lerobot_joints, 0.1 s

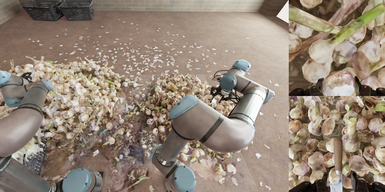R joints 43 -79 89 -99 -90 -12, 479 -595 237, -1 0 -100, 57 82 0, 45. L joints 120 -73 93 -137 -102 55, 570 685 244, 48 3 -87, 40 88 25, 59. Camera -67 -54 964, 63 -2 -78, -2 -100 1
{"right_j1.pos": 42.7, "right_j2.pos": -78.9, "right_j3.pos": 89.2, "right_j4.pos": -99.2, "right_j5.pos": -90.0, "right_j6.pos": -11.8, "right_grip.pos": 51, "left_j1.pos": 119.8, "left_j2.pos": -72.5, "left_j3.pos": 93.0, "left_j4.pos": -136.9, "left_j5.pos": -101.8, "left_j6.pos": 55.3, "left_grip.pos": 67}

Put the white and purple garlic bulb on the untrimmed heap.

{"right_j1.pos": 42.7, "right_j2.pos": -78.9, "right_j3.pos": 89.2, "right_j4.pos": -99.2, "right_j5.pos": -90.0, "right_j6.pos": -11.8, "right_grip.pos": 51, "left_j1.pos": 119.8, "left_j2.pos": -72.6, "left_j3.pos": 93.1, "left_j4.pos": -137.0, "left_j5.pos": -101.8, "left_j6.pos": 55.3, "left_grip.pos": 27}
